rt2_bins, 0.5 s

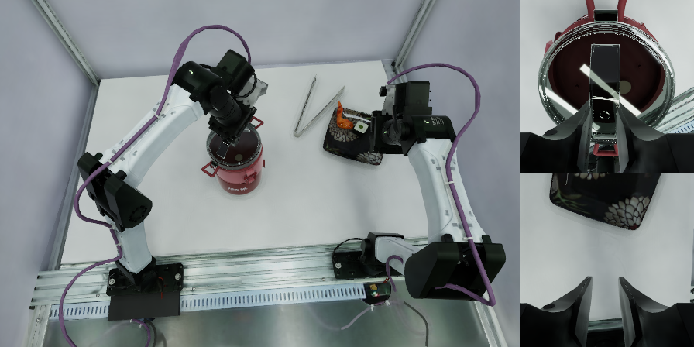R 261 -332 203, 56 -6 -83, -10 -99 0, 30. L 298 43 231, 28 -22 -93, -65 -76 -1, 24. Camera -151 -8 888, 46 -2 -89, -7 -100 -2

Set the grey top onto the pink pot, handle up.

0 128 128 128 128 128 128 169 128 128 121 128 128 128 255
